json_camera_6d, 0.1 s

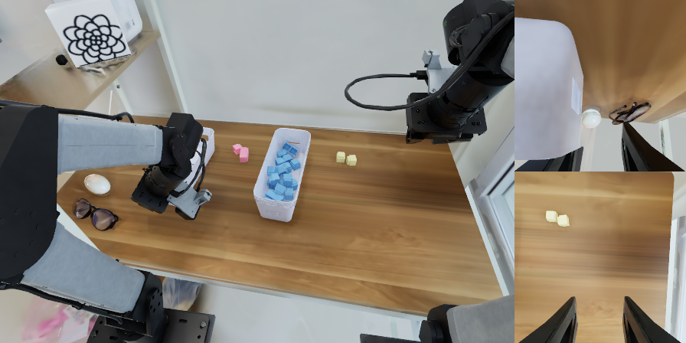R 295 -61 517, 12 32 94, 99 5 -14, 40. L -239 53 643, -52 34 78, -27 80 -53, 40. Camera 550, -7 -68 -73
{"right": {"position": [0.295, -0.061, 0.517], "rotation": [0.093, -0.945, 0.314, 0.989, 0.051, -0.139], "gripper": 0.040}, "left": {"position": [-0.239, 0.053, 0.643], "rotation": [0.807, 0.490, 0.330, -0.272, 0.805, -0.528], "gripper": 0.040}}

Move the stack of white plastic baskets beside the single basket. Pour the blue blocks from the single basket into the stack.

{"right": {"position": [0.294, -0.061, 0.517], "rotation": [0.092, -0.945, 0.313, 0.989, 0.051, -0.139], "gripper": 0.040}, "left": {"position": [-0.241, 0.047, 0.635], "rotation": [0.804, 0.484, 0.344, -0.264, 0.810, -0.523], "gripper": 0.040}}
